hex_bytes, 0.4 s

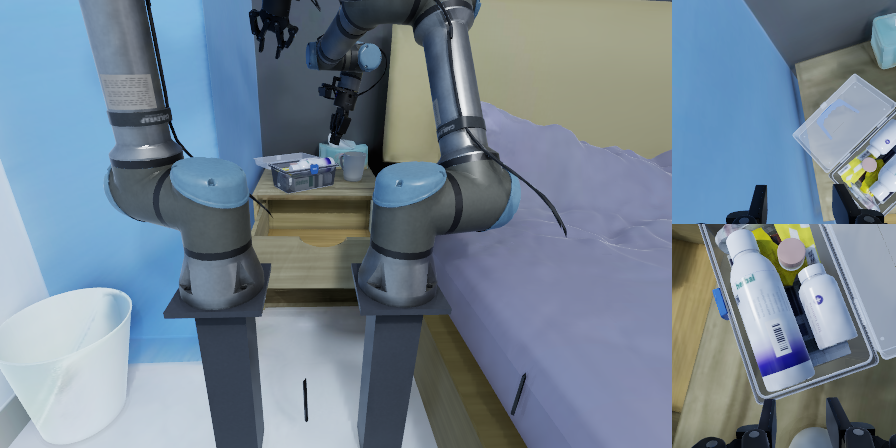R 2 222 1246, -24 96 -12, -32 4 95, 36. L -200 -53 1151, -26 85 45, 94 32 -7, 47. Camera 375, 1 40 92, 100 -3 0

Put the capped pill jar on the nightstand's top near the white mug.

BFF7BE99E7596C99819418897A85E280080080076D
